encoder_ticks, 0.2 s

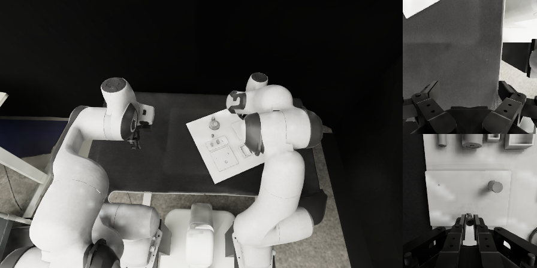R joints 8 27 -8 -118 6 145 106, 591 -249 73, 0 0 -100, -42 91 0, 12. L joints 0 -41 -1 -154 -1 113 45, 329 243 318, 1 0 -100, -100 0 -1, 85. Camera -122 -15 1177, 48 1 -88, 3 -100 1
2140,2359,1959,702,2117,3698,3254,12,2044,1576,2040,294,2040,3338,2555,85

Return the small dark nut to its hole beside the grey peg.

2136,2381,1962,715,2120,3712,3245,0,2044,1576,2040,294,2040,3338,2555,85
